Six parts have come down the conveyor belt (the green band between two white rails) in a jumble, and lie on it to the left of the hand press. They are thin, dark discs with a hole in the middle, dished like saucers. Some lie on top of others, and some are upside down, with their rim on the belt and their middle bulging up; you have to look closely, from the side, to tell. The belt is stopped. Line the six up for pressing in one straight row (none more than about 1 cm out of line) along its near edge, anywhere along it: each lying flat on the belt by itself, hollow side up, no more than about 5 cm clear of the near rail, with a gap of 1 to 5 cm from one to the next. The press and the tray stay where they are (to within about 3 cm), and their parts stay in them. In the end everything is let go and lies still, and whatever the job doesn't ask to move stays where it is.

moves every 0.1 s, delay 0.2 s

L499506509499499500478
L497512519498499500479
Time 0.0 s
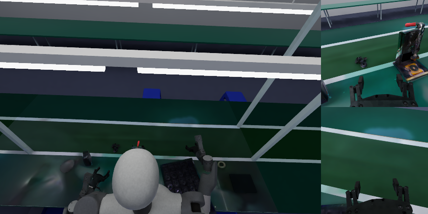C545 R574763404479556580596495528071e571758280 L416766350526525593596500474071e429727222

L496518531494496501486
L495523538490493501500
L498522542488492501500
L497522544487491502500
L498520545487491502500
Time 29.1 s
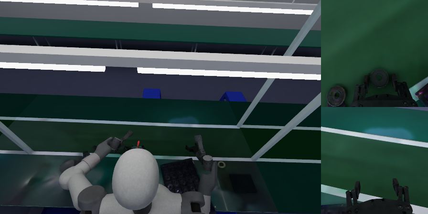C545 R574763404479556580596495528071e571758280 L441810416520591537587500451050e391724325

L475477486500497500500
L465484480501495500500
L464491477501495500500
L466496478500496500500
L472497481
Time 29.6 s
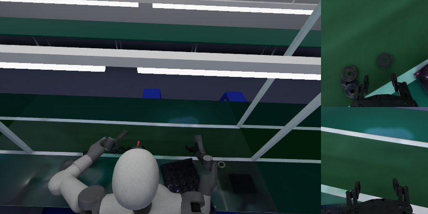C545 R574763404479556580596495528071e571758280 L429801408519591538590500456050e383719317

L480498486500499500500
L485499490
L494500494
L498500498
hold
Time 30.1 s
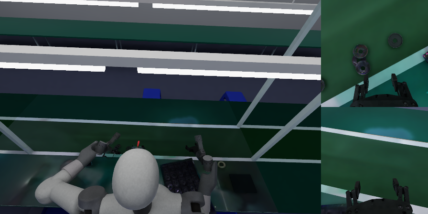C545 R574763404479556580596495528071e571758280 L419800402518591539591500458050e377715309

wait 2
L499501509498499501500
L497501518497498502500
L496503531495496503500
L495507536492495505500
L497510536492495505500
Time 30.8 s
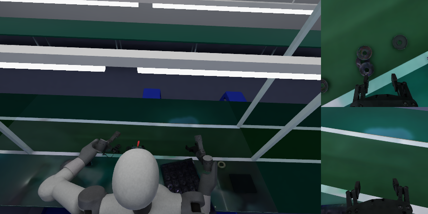C545 R574763404479556580596495528071e571758280 L417801408514593534592501461050e381717315

L498512532493495504500
L498513521496497503500
L500512513
L499508505
L500502502e502495505
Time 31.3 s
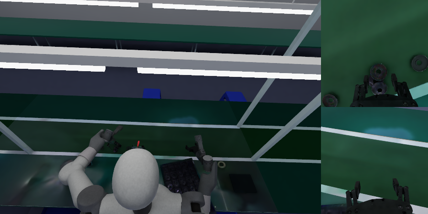C545 R574763404479556580596495528071e571758280 L416807421507596525594502467050e393719331

Le500495503
L498500501
L498501500
L498501500
hold
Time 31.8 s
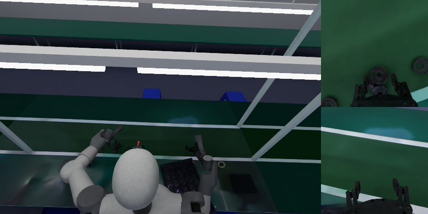C545 R574763404479556580596495528071e571758280 L416808421507597525594502466050e394718333

hold
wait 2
L500503499
L500505499
L500506499
L502507500
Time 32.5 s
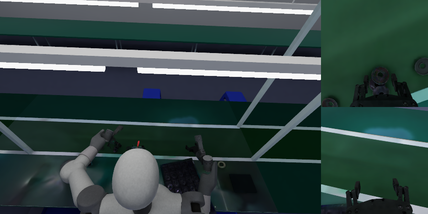C545 R574763404479556580596495528071e571758280 L415809421506596526594503467050e394718333

L502507500
L502506500
L501505500e503495505
L502505500e503495506
L499502501500500501484
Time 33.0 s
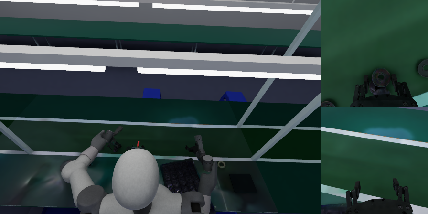C545 R574763404479556580596495528071e571758280 L416812421507596525594502467050e396719333

L501501501500500500484
L501501501500500500490
L502500500500500500495
L502500500500501500495
L502500500499501500495
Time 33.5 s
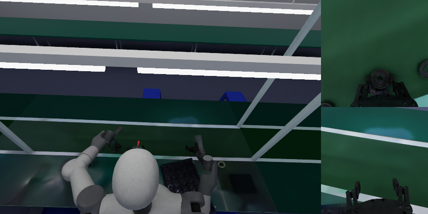C545 R574763404479556580596495528071e571758280 L415812422506597525595503467040e396718334

L502500500499500500505
hold
hold
hold
L501490499501501499500
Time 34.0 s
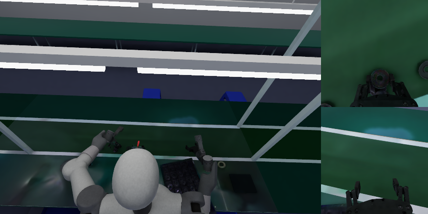C545 R574763404479556580596495528071e571758280 L416812422506597525594503467040e395717333

L503479499
L509477495507505496500
L519480492514510492500
L519498485514511492500
L518511485512510493500
L511518488506506495500
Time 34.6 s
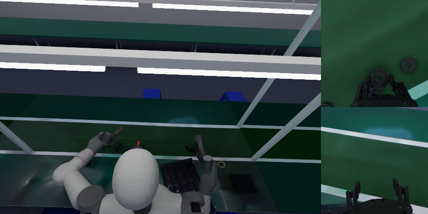C545 R574763404479556580596495528071e571758280 L423804420518590539590501456040e388716326

L503519492502502498500
L499513497
L499508498
L499504500500500501514
L499502500500500501510
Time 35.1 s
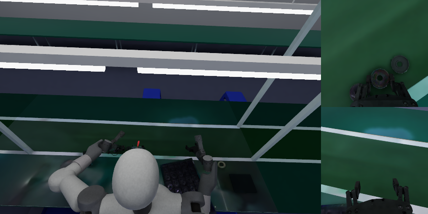C545 R574763404479556580596495528071e571758280 L427811417525586544587500451040e385718321

L499501499499500500506
L498501499
L498501500
hold
L499489499
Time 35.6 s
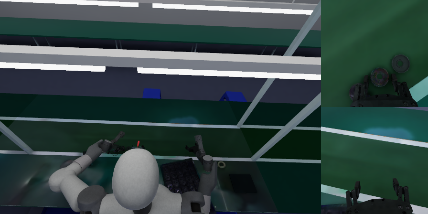C545 R574763404479556580596495528071e571758280 L426811416525587543587500451049e384718321

L498479497
L490475484501497500500
L483476471501495500500
L480487464500495500500
L482493466500495500500
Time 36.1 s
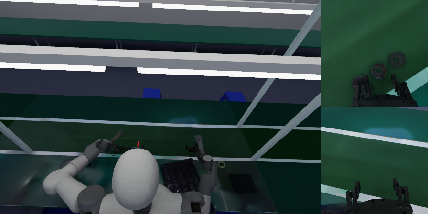C545 R574763404479556580596495528071e571758280 L423803410523587544589500454049e380714315

L486498473
L490498480
L495499490e496500489
L498500496e499503494
hold
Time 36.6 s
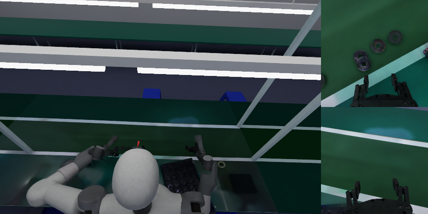C545 R574763404479556580596495528071e571758280 L417801398520587546591501458049e373709304

hold
hold
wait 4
L500489501500498499500
L499477501499497498500
L497472502499488492500
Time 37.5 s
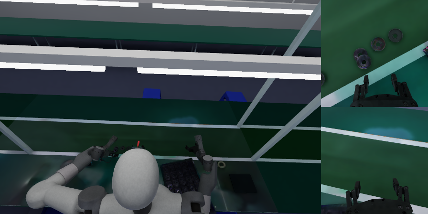C545 R574763404479556580596495528071e571758280 L418800397521587545591499459049e373709302

L496474503498479487500
L495482500495471482500
L496485499495466478500
L495491498494465478500
L495494497494465478500
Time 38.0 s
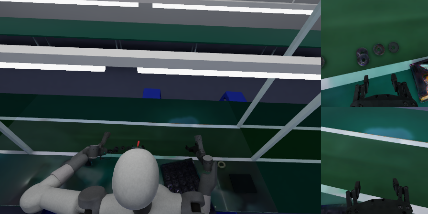C545 R574763404479556580596495528071e571758280 L417788398526583550595470500049e371706297

L496496498494465477500
L495499497494465477500e499503487
L495501498493465477500e502519482
L497503496493465477500
L499504497494465476500
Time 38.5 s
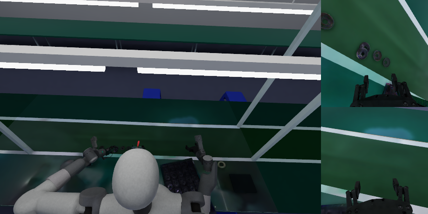C545 R574763404479556580596495528071e571758280 L415785398524577560554438557049e373712289

L497507495492459472500e545589459
L493509494492456470500e554581466
L497507497494461472500
L500506501494464474500
L501507502494464475500e554542499
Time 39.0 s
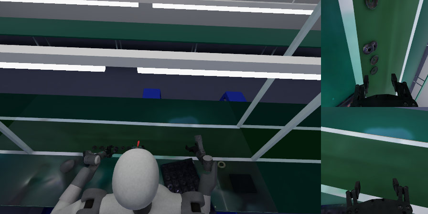C545 R574763404479556580596495528071e571758280 L414787398515574566479438575049e391742278

L502508504495464475500e560539504
L503508506495465474500
L502512507495465475500
L501515509495464475500e570521523
L503520512495468476500e574515530
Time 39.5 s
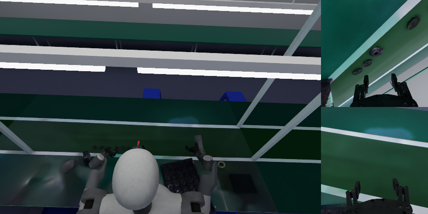C545 R574763404479556580596495528071e571758280 L413792399504575566415468542049e417758281

L505522515496471478500
Re500500500 L502513510497483488500e532500520
Re500500500 L504504504499496495500e505499506
L501512509500496496500
Re500500500 L500512507499496498500e504499507
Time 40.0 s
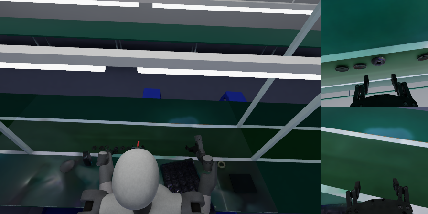C545 R574763404479556580596495528071e571758280 L413799404501578563400496506049e440763292

Re500500500 L504505503e496500502
L501511509499497497500
L501518512499497497500
L504517512
L502509507
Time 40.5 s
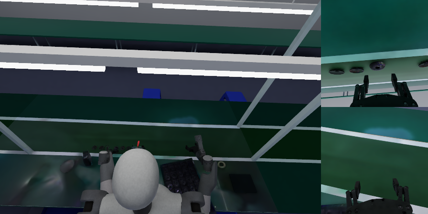C545 R574763404479556580596495528071e571758280 L412806408499579562400500500049e441762295

L502503502
L502500501
L502500501
L502500500
L502500500
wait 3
L501503501
Re500500500 L501503501e498500499
L500504501
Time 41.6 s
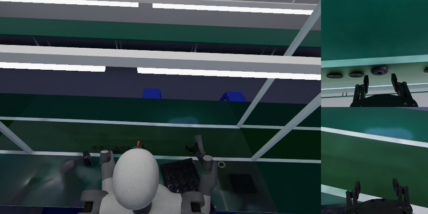C545 R574763404479556580596495528071e571758280 L413808410500579562400500500049e442762297

L499504500
L499505501
L499505503
L499505504
L499504503
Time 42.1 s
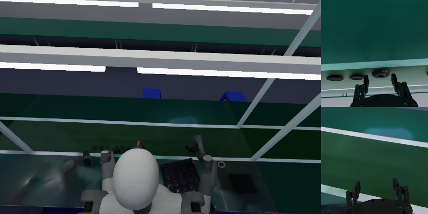C545 R574763404479556580596495528071e571758280 L413810411500579561400501500049e442762298

L499503502
L499503502
L499503503
L500502502500500501485
L500501501500500501485
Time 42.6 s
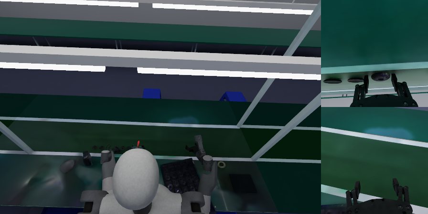C545 R574763404479556580596495528071e571758280 L413812412500579561400500500049e442762299

L500501501500500500490
L500501500500500500495
L500501500500500500495
L500501500500500500495
L499500500500500500505
hold
L498490500499501501500
L497480500499502503500
L494476504497508513500e490499506
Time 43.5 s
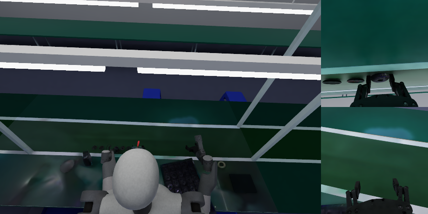C545 R574763404479556580596495528071e571758280 L413812412500580560400500500040e440761300

L492480505494514521500e483497510
L492483507492520527500
L489486507490524533500
L488490506489525535500
L489492505488525535500e469488514
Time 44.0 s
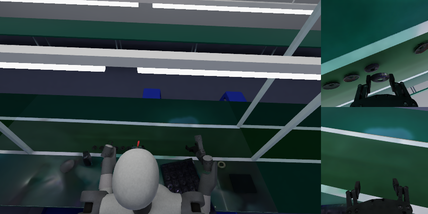C545 R574763404479556580596495528071e571758280 L408803413483584551411464529040e429759303

L489494505488525535500e478488514
L492496505488525534500
L489497504488524535500
L489498505488524535500
L489499505488525535500
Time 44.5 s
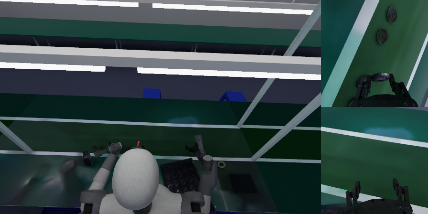C545 R574763404479556580596495528071e571758280 L402800415452574547469436570040e414753309

L489500504488524535500e490494501
L489502503488524534500e492497498
L490505502487524533500
L488507502488523535500
L488508503489523535500
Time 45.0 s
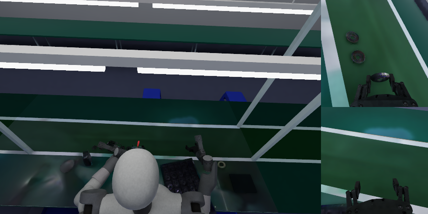C545 R574763404479556580596495528071e571758280 L397800418436551558540458581040e407749310

L490512503490520529500
L489514502491516524500e496500494
L493515501495509514500e504505495
L494520498497503505500
L499511500
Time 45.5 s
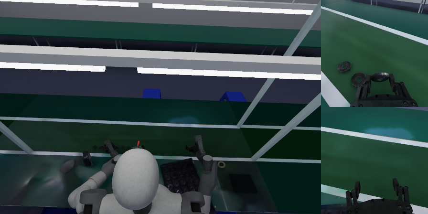C545 R574763404479556580596495528071e571758280 L391806419438531572575499566040e403748309

L500503500
hold
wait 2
L501501501502500501500
L501502501504500502500
L501504500
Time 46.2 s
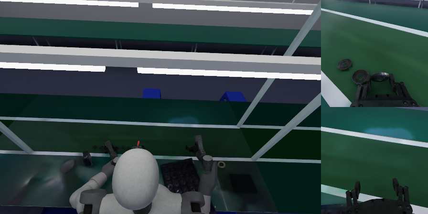C545 R574763404479556580596495528071e571758280 L391808419438530572576500565040e405749309

L500505500
L500503500500500501514
L501501500500500500510
L501500500500500500506
hold
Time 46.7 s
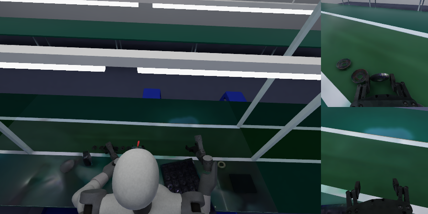C545 R574763404479556580596495528071e571758280 L391810420437527573576500565049e407750310

hold
hold
L501490499
L502481497499501500500
L508480487495502497500
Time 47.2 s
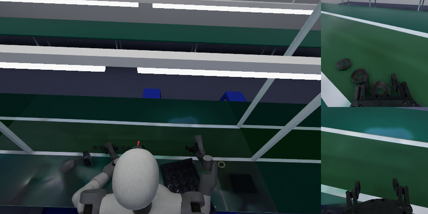C545 R574763404479556580596495528071e571758280 L392809419437527573576500565049e406749308

L514484476492502493500
L521488469490503491500e478495472
L523491465487504490500e482496471
L523495463487503490500
L522495465488503491500
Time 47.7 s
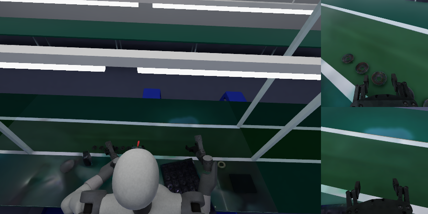C545 R574763404479556580596495528071e571758280 L401802408445547569579501561049e396746300

L521498470490503492500
L517497475493502494500
L512498481496501497500e501504485
L508499486498501498500e505507485
L505501491
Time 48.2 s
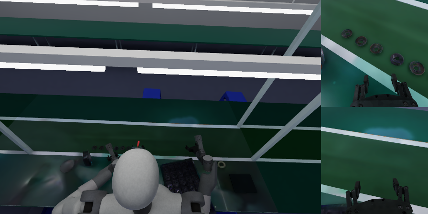C545 R574763404479556580596495528071e571758280 L411800394454563563581501558049e392744293

L501500497
hold
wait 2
L500497505500495495500
L499495510500491490500
L498494514501482481500
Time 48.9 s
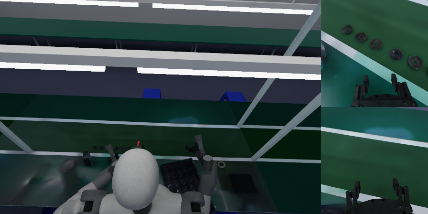C545 R574763404479556580596495528071e571758280 L412801392456566561580498560049e394746290

L496497514501474474500e527519507
L497497516501471470500e532520509
L497500514501469468500
L496500514502468468500
L496501514501469469500
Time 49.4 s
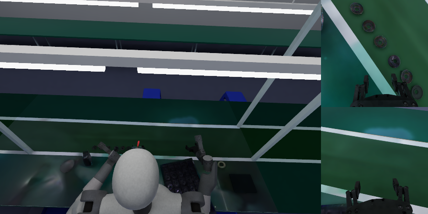C545 R574763404479556580596495528071e571758280 L412800398468583545538467587049e403752295

L493500515501470470500e504498515
L494501515501469469500
L497504514501469468500
L498505514501469468500
L498507514500469468500e513504508
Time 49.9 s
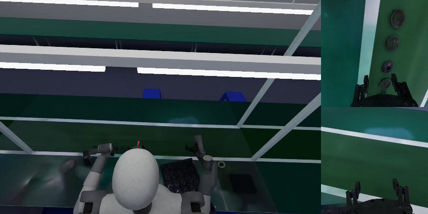C545 R574763404479556580596495528071e571758280 L411801405499592538465464586049e408753302

L499508516501469467500e516504509
L497510515500474473500
L501513514500478477500
L503513513500486486500
L504514510500493493500e521501513
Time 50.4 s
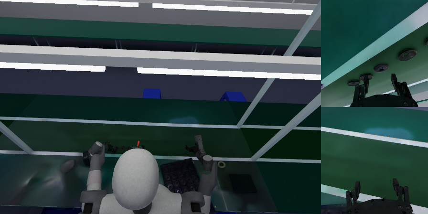C545 R574763404479556580596495528071e571758280 L411806412525585547416495554049e417755307

L503507507500498497500e515501509
L503502503
hold
hold
hold
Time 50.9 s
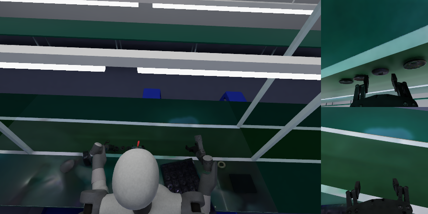C545 R574763404479556580596495528071e571758280 L413809415528583548413500550049e423756311

hold
L499502501
L499505501
L499506502
L500505502
L501503502e508501503
L502503502e509501503
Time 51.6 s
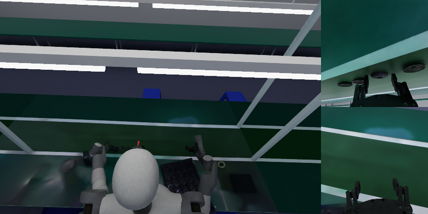C545 R574763404479556580596495528071e571758280 L412811415528583548413500550049e423756311

L504503503
L502503502
L501503502
L500500500
L500500500
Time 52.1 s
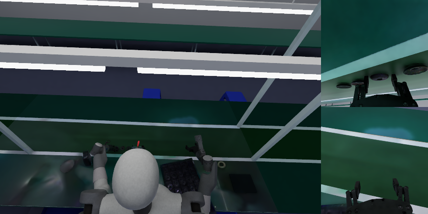C545 R574763404479556580596495528071e571758280 L412812417528583549413500550049e425755313

hold
hold
L500501500500500500485
L500501500500500500485
L500501500500500500490
L500501500500500500495
